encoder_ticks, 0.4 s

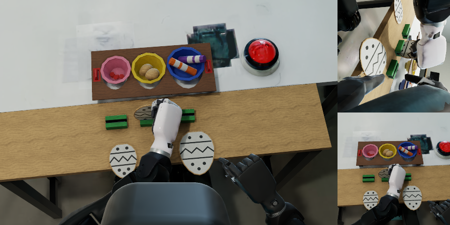R joints -1 -41 38 -13 -63 -4 -48, 327 -137 91, 51 76 -41, 23 34 91, 29, tips -30 103 170, -36 152 184, -33 98 111, -53 109 113, -68 107 107. L joints -31 6 -46 2 134 9 -35, 483 32 75, 52 62 -59, 85 -47 25, 0, tips -25 138 114, -18 167 117, -5 129 78, 15 132 75, 29 136 74. Camera 20 3 1215, 37 0 -93, 0 -100 0
2040,1584,2480,1905,1334,2007,1506,29,-30,103,170,-36,152,184,-33,98,111,-53,109,113,-68,107,107,1697,2117,1524,2071,3569,2148,1647,0,-25,138,114,-18,167,117,-5,129,78,15,132,75,29,136,74

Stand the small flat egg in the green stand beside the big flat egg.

2040,1584,2480,1905,1334,2007,1506,34,-30,103,170,-36,152,184,-33,98,111,-53,109,113,-68,107,107,1699,2117,1524,2071,3570,2148,1655,34,-26,129,118,-19,186,120,-5,129,78,15,132,75,29,135,74
